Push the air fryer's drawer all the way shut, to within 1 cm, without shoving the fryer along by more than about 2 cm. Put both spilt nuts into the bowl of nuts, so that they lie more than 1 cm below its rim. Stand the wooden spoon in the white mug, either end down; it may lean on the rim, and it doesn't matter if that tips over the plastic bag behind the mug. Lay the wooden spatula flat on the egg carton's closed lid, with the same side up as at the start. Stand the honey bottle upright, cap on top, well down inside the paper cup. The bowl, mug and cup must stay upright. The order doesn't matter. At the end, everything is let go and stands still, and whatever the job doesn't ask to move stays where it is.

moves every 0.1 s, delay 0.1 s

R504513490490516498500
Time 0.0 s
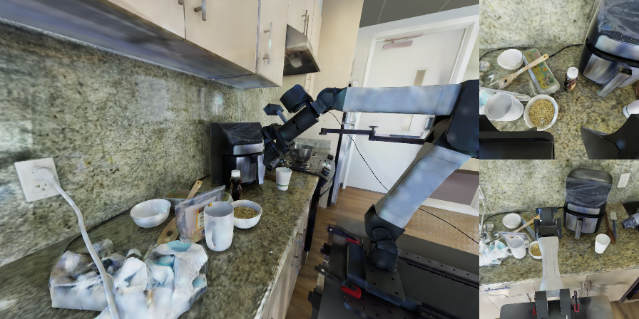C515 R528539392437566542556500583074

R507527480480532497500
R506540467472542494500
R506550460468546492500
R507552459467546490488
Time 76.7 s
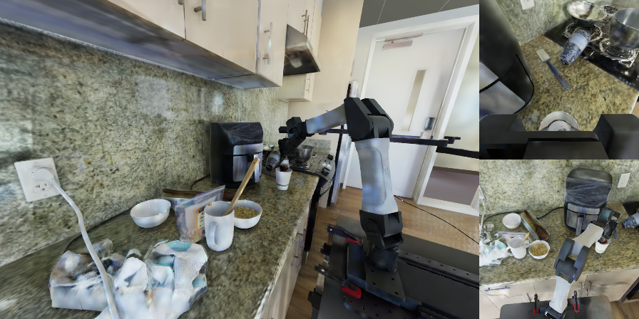C515 R562560470483563576598502520035

hold
hold
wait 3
R500501499499499499520
R500501499499500499520
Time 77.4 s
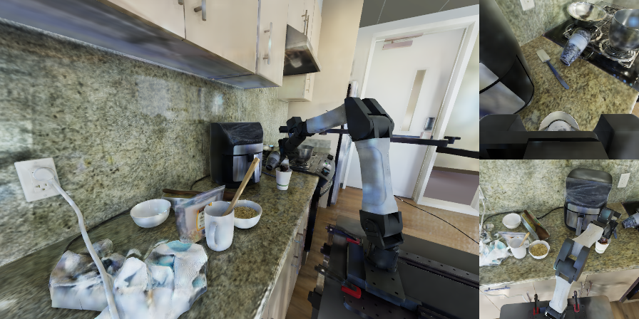C515 R562560470483562576598502520035

R500501499499500499520
R500504498
R501512497496500498500
R501516496495500498500
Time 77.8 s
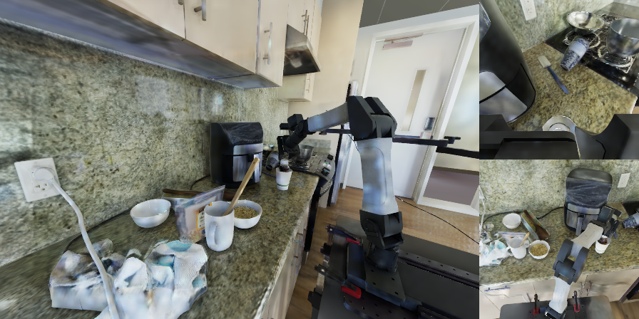C515 R562556471482559579598502521055

R501516496495500498500
R501516496495500498500
R505506481492500497500
R508496467490500497500
R511473456491500497500
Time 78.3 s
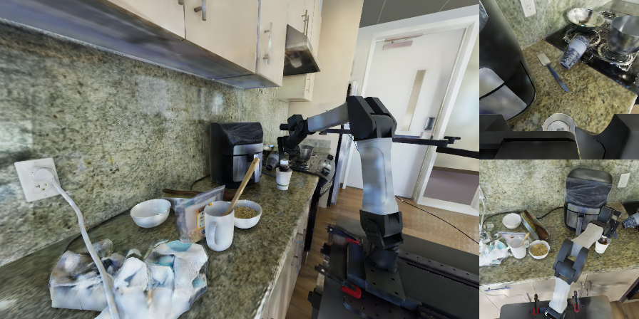C515 R562557469483562577598502521055

R512446450495500499500
R509426459503500501500
R505419470508500503500
R502447481506500502500
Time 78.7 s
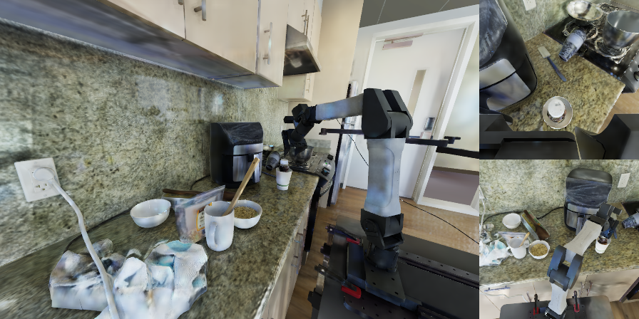C515 R566543458483565574598501521055

R502478488
R502503491496501499500
R502511493495501499500
R501507496497501499500
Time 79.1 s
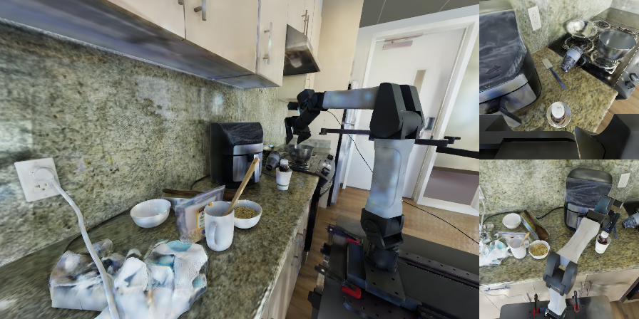C515 R566532455482560578598502522055

R500505498
R500505498
R500504499
R500503499
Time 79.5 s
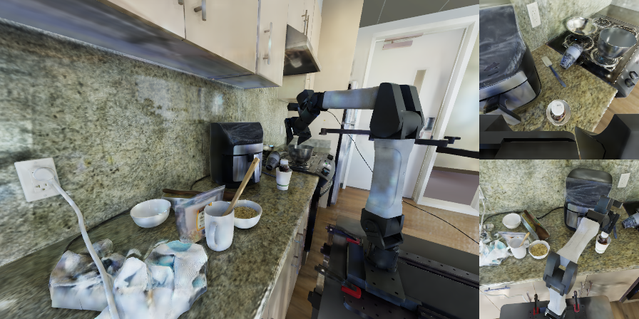C515 R566533454482562577598501521055

R500503500
R500503500
R500503499
R500503499
R500502500
hold
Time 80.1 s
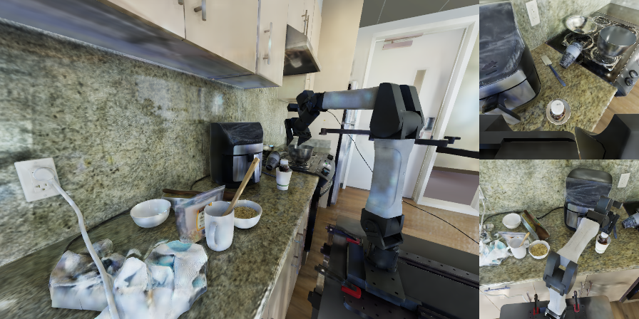C515 R566534454483562576598501521055

hold
hold
hold
hold
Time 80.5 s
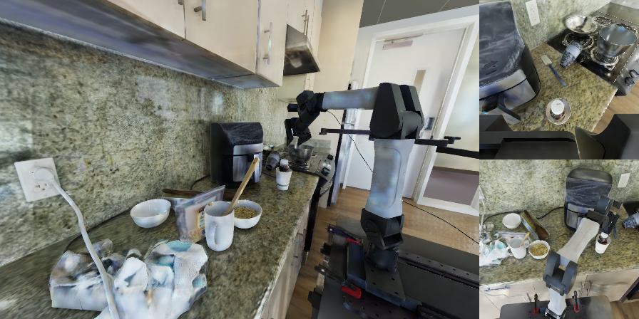C515 R566534454483562576598501521055

hold
hold
hold
hold
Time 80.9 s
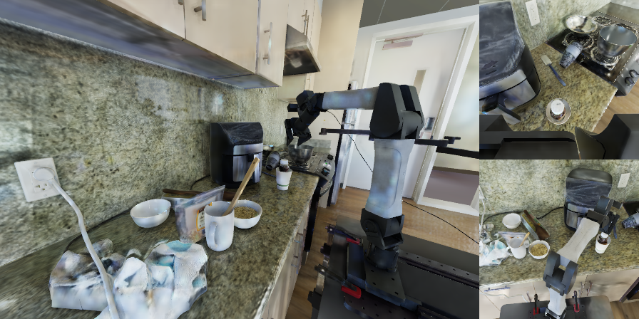C515 R566534454483562576598501521055

hold
hold
hold
hold
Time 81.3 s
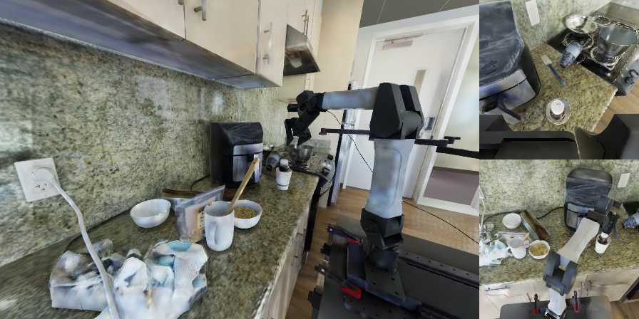C515 R566534454483562576598501521055

done
